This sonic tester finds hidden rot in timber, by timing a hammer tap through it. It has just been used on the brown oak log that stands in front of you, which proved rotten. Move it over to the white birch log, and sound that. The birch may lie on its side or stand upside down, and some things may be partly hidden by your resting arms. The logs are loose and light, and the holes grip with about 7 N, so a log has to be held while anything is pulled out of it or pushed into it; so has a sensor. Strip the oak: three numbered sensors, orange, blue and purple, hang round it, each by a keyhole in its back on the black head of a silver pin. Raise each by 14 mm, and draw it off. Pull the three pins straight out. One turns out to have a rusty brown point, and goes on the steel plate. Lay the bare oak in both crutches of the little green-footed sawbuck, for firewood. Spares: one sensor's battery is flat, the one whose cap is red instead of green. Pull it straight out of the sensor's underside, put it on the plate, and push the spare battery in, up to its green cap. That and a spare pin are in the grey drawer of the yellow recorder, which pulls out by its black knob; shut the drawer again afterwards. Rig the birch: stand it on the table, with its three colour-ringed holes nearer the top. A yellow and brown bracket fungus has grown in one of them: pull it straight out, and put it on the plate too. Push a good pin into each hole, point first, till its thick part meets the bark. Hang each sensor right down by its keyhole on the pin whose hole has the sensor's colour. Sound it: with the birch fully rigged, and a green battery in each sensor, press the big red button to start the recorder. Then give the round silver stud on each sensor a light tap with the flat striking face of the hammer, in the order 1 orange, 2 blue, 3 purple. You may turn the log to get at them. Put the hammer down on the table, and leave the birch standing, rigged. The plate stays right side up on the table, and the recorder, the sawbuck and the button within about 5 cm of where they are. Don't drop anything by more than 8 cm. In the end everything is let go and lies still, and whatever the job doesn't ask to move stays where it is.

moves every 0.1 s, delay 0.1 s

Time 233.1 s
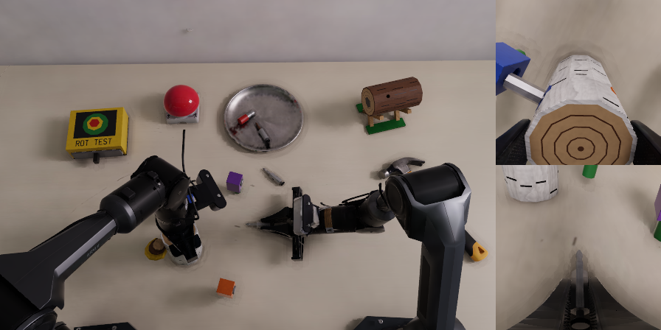C565 R513718313408540504505500600012 L471692302496600494559497419070

R501492500 L508485518509469495490
R499478500 L508485518509484495490
R496464498 L508485518509491495490
R495465497 L508485518509495494490
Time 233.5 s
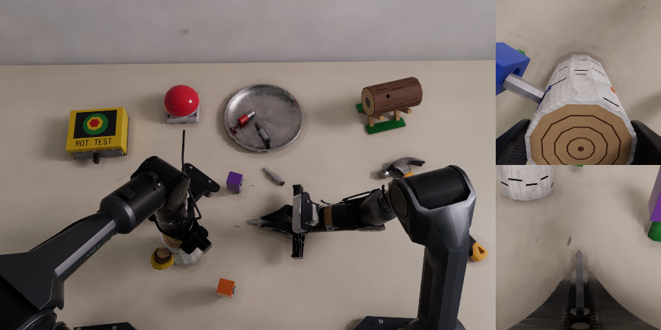C565 R513715315410544507507500600012 L471692302496600494577499436070

R491462492500499502490 L508485518509497494490
R489459490 L508485518509497495490
R487454489500500502490 L508485518509497495490
R480462483500501503490 L508487517508498495490
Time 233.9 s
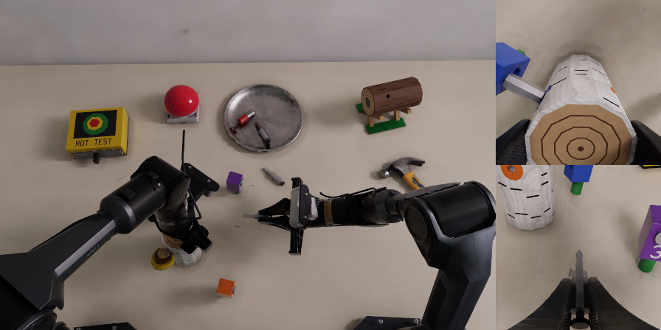C565 R510703314410544507508499600011 L471691302497600494578499437070

R477473479500502504490 L507490515507499495490
R477481479500502504490 L505495511505499497490
R483485486501502504490 L503498507503500498490
R486490488502502504490 L501501504
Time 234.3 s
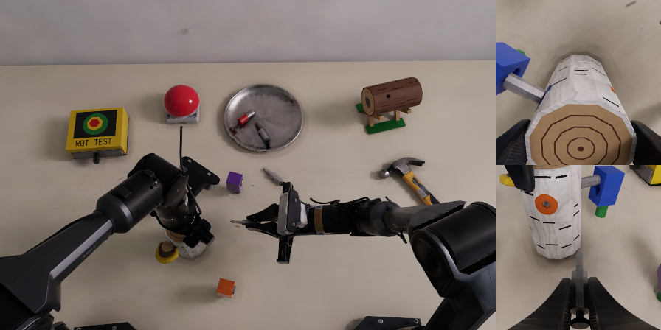C565 R504699308410543509510500600011 L472690305500600499578499438070

R488493488502502503490 L501503503
R490495488502501503490 L501505503
R491494490502501503490 L500506501
R492494491502501503490 L500506501
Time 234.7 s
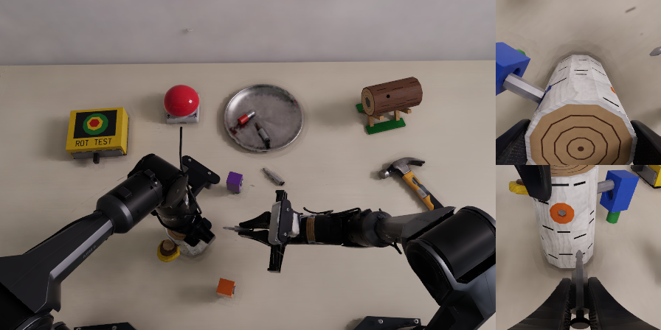C565 R500699305410543511512500599011 L473690306501600501579500438070

R493494492 L499506501
R493495492 L500507501
R495494493 L500507500
R496494494501500502490 L499507500
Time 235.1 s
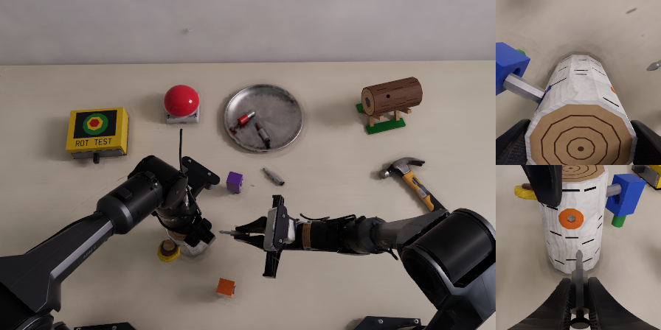C565 R498700303410542513514499599011 L473691306501600501579500438070

R497495495 L499507500
R497494496 L500506500
R498493497 L500505500
R498493497 L500505501
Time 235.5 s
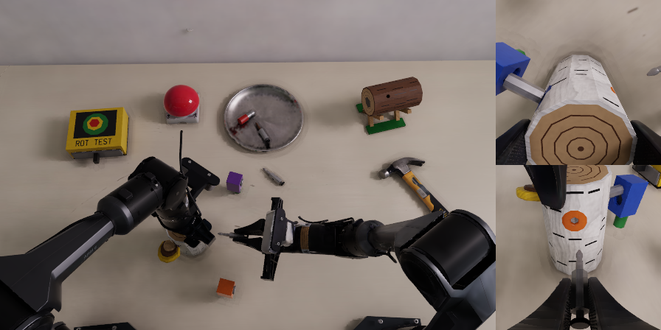C565 R498700302411543514515499599011 L473692306501600501579500438070

R498493497 L500505500
R498493497 L500504500
R498493497 L499504500
R498493498 L499504500
R498493499 L499503500
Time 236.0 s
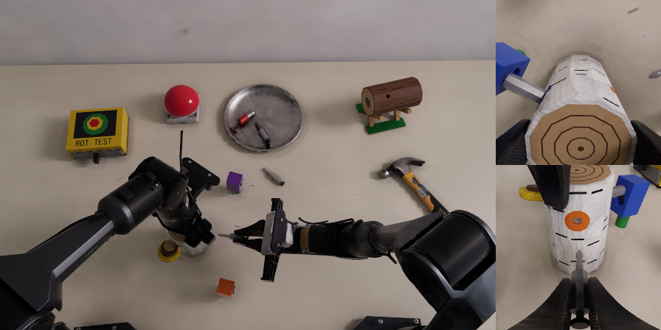C565 R498700301410543513514498599011 L473692306501600501579500438070

R499495500 L499503500
R499497500 L500503500
L500503500
L500503500
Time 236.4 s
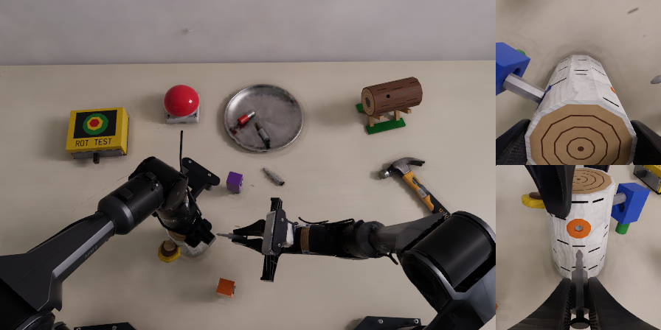C565 R498699301410541513514498599011 L473692306501600501579500438070

L500502500
L500502500
L500502500
L500502500
L500502500
L500502500
L500502500
R496500501 L500502500
R493499501499500499490 L500502500
R492499502 L500502500
R492500504499500498490 L500502500
R492502505500501497490 L500502500
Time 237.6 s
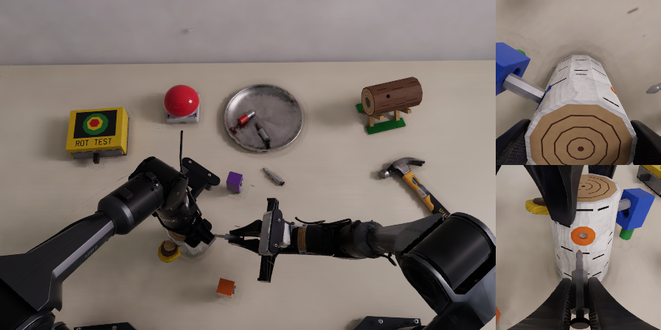C565 R496698301409540512513499599011 L473692306501600501578500438070

R492502505500501496490 L500502500
R492502504499501496490 L500502500
R495502505499501497490 L500502500
R498502505 L499502500
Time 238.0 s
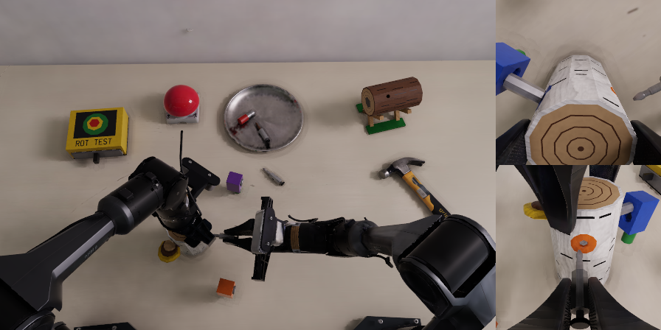C565 R493697301410542512513499599012 L473692306501600501578500438070

R499503503 L500502500
R500503503 L500502500
R500503503
R500503502 L500502500
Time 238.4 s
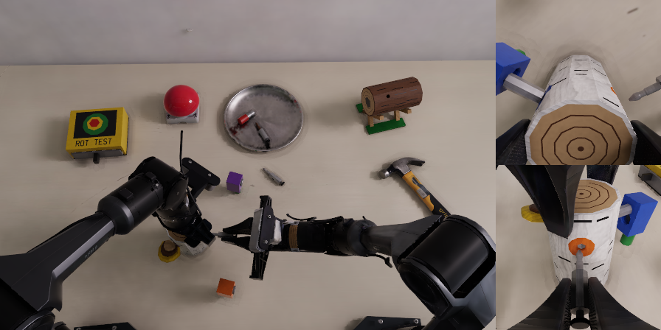C565 R492697302410543512513499599012 L473692306501600501578500438070

R500503502 L500502500
R500502501 L500502500
L499502500
L500502500
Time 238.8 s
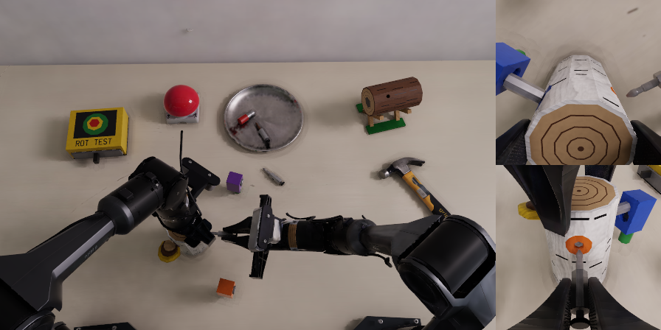C565 R492698302411544512513499599012 L473692306501600501578500438070

L500502500
hold
L500502500
L499502500
R497501500 L500502500
R494501501
R490501502 L499502500
R488502503 L500502500
R487502504 L500502500
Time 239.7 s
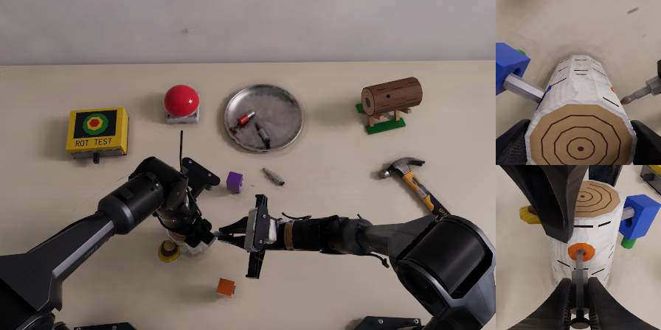C565 R490698302411544512512498599012 L473692306501600501578500438070

R487501503 L499502500
R490501502 L500502500
R491501502 L500502500
R491501502 L500502500
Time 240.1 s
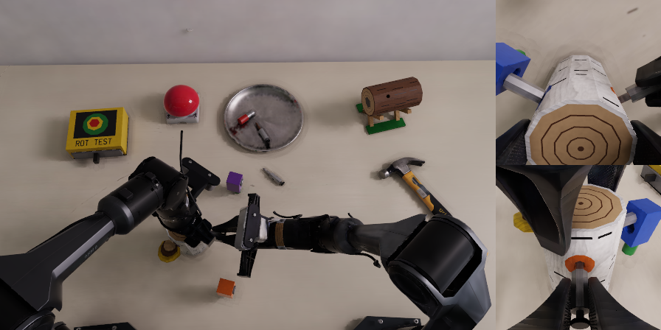C565 R486698303411544512512498599012 L473692306501600501578500438070

R490500502 L500502500
R491500501 L500502500
R492500501 L500502500
R492500501 L500502500
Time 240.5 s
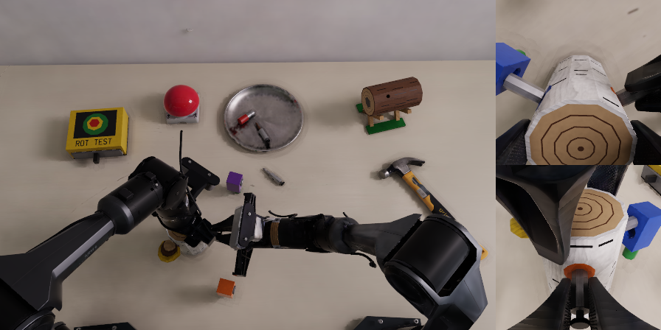C565 R485698303411545512513498599012 L473692306501600501579500438070

R493500501 L500502499
R493500500 L500502499
R494500500 L501502499
R494500500 L501502499
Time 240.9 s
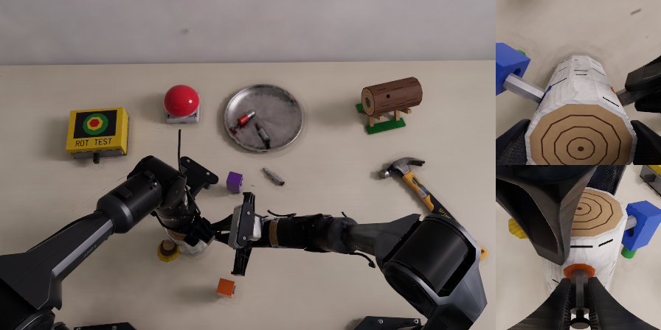C565 R484698304411545513513498599012 L472692307501600501579500439070

R494500499 L501502499
R495500499 L501502499
R495500499 L501502499
R495500499 L501502499
R495500499 L501502499
R495500499 L501502499
R495500499 L501502499
R495500499 L501502498
R495500499 L501502499
R497500499 L501502499
R499500499 L501502498
L501502498
R499501499 L502502499
R499500499499500501520 L501502499
R499500499499500501520 L501502498
R500500499500500501514 L502502498
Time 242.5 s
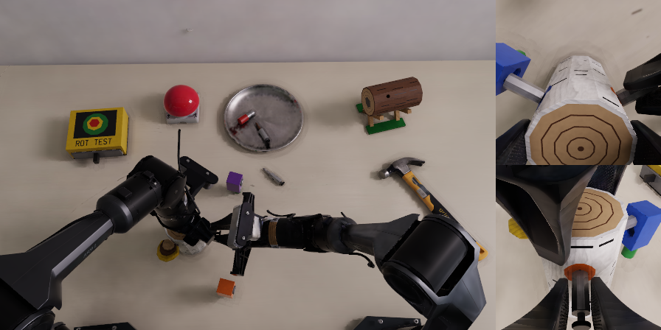C565 R484698304411545512513498599022 L472692307501600501579500439070

L502502499
R511498498 L501502498
R520496497 L501502498
R527490488499500500525 L501502499
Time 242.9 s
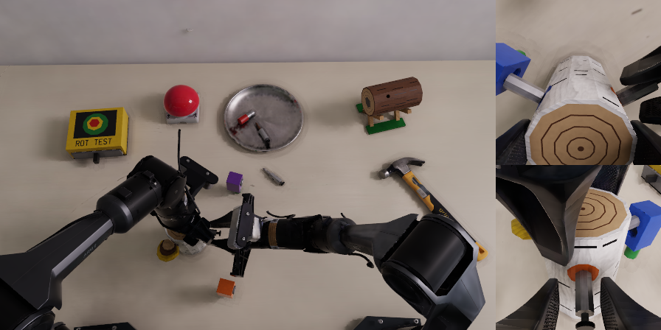C565 R484699303411544512514500599029 L472692307501600501579500439070

R531482481500500500525 L501502498
R522484483500499500512 L501502499
R518484478499500501500 L501502499
R517482473 L501501499
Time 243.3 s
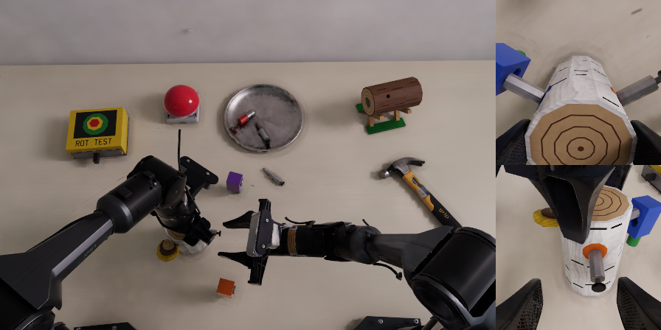C565 R493694298411544512513500599054 L472692307501600501579500439070

R519480466498501501500 L501501499
R514487476 L501502499
R516494475499504499500 L501502499
R519498471499507499500 L501501499
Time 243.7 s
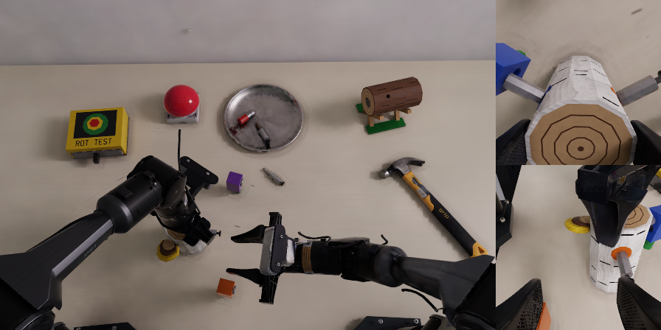C565 R497688288410542512514502599054 L472692307501600501579500439070

R521499466499508499500 L501501499
R526506469499508497500 L501502499
R530513472499508495500 L501502499
R532518473498508494500 L501502499
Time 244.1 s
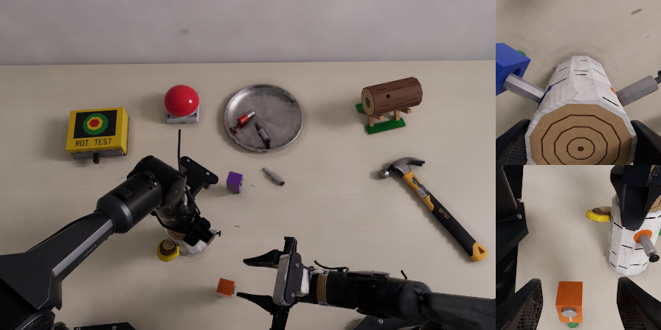C565 R504688276412543517521504598054 L472692307501600501579500439070

R523528481498508493500 L501501499
R514537488497507492500 L501501499
R507529496499505494500 L501502499
R498524503502504496500 L501502499
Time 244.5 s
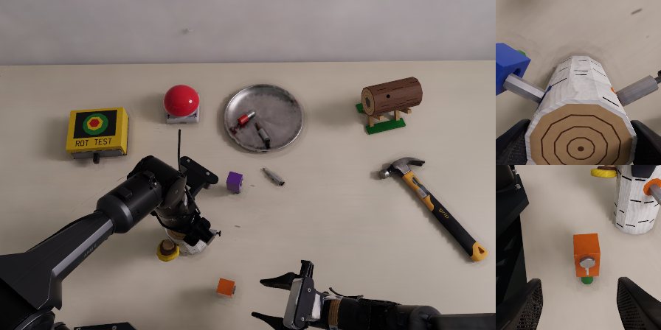C565 R509696271416550522528505596054 L472692307501600501579500439070

R492522506503502497500 L501502499
R490521507504502498500 L501501499
R490513507503502499500 L501502499
R488507506 L501502499
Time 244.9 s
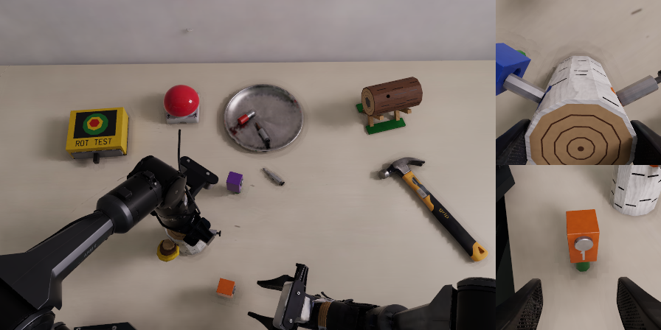C565 R507705272419554525531502595054 L472692307501600501579500439070

R488504506 L501501499
R489503504 L501501499
R491502504 L501502499
R492502503 L501502499
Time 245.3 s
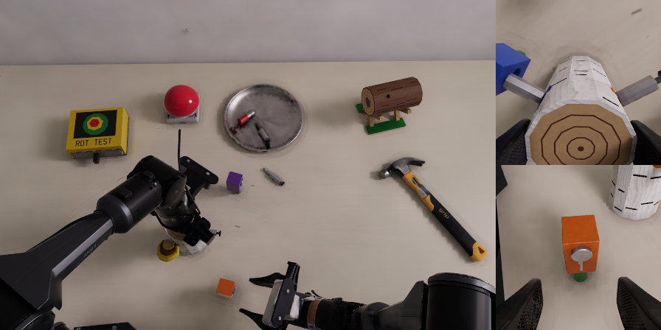C565 R503706274420553526532502595054 L472692307501600501579500439070

R492502503 L501502499
R492502503 L501501499
R493501502 L501502499
R496501502 L501502499
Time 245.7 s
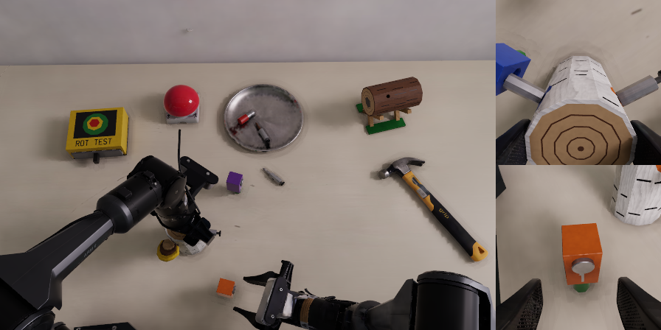C565 R501707274419553526532502595054 L472692307501600501579500439070

R499502501 L501501498
R501502500 L501501499
R501502501 L501502499
R501502500 L501502499
R501502500 L501501499
R502502501 L501501499
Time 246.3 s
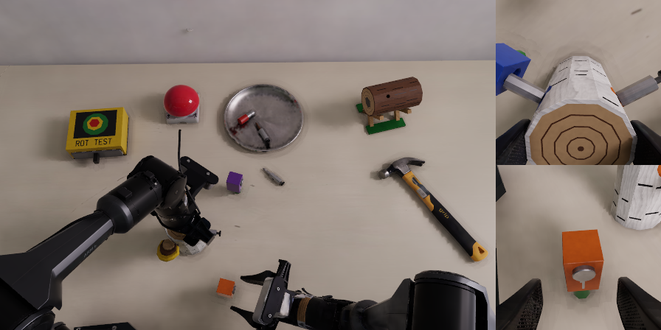C565 R500707275419552526532501595054 L472692307501600501579500439070

R502502501 L501502499
R501502500 L501502499
L501501499
L501501499
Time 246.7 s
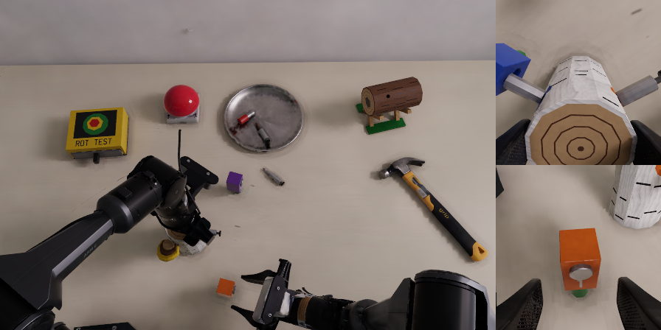C565 R500707275420553527532501595054 L472692307501600501579500439070

L501502499
L501502499
R493502502501498500500 L501502499
R486503504501496500500 L501501499
R480503507501495501500 L501501499
R477504508500494501500 L501502499
R483503506500495501500 L501502499
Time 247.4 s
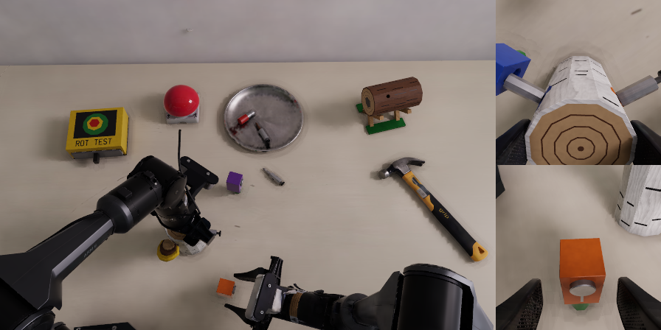C565 R494709277418553523527500596054 L472692307501600501579500439070

R490502504499497500500 L501501499
R496500502 L501501499
R498500502 L501502498
R499500501499501501465 L501502499
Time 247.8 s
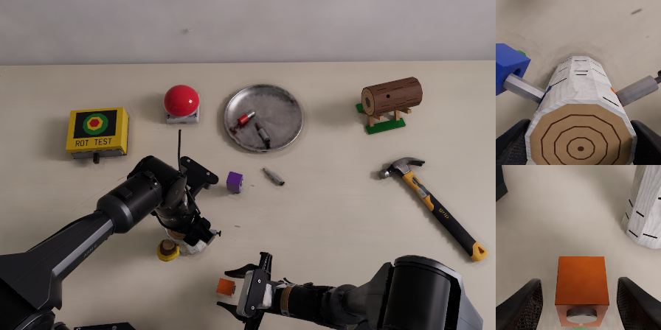C565 R492709277418553520523500597054 L472692307501600501579500439070

R499499501500501501465 L501502499
R499498501500501501479 L501501499
R499497501500501501491 L501501499
R499497501500501501491 L501502499
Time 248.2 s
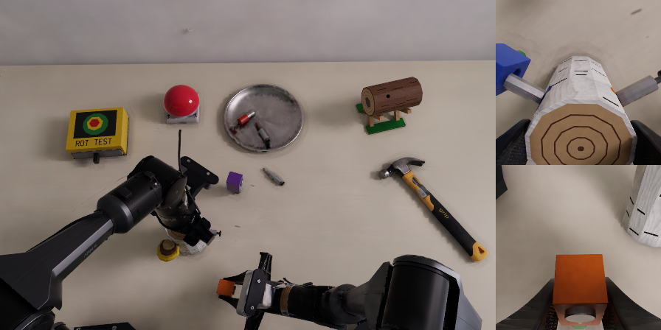C565 R492710277418554520524500597028 L472692307501600501579500438070

R499498501500501501491 L501502498
R499498501 L501501498
R499498501 L501501499
R499498501 L501501499
R499498500 L501502499
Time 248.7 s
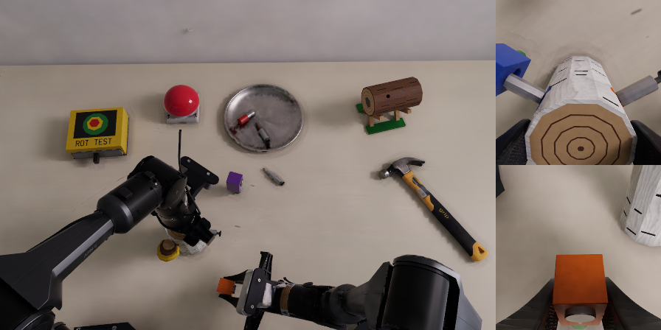C565 R492710278418554521525500597028 L472692307501600501579500438070

R500491501 L500502499
R500485501 L501501499
R513479509501498503490 L501501499
R525476516502496505490 L501501499
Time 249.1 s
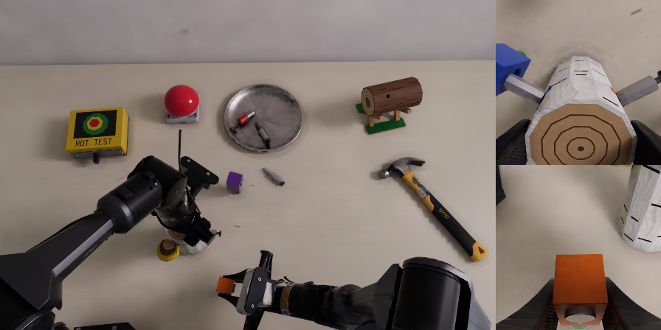C565 R492705279417551522525500597028 L472692307501600501579500438070

R530479523502493506490 L501502499
R527481525501490508490 L500502499
R516486515501491506490 L501501498
R508490515500493504490 L501501498
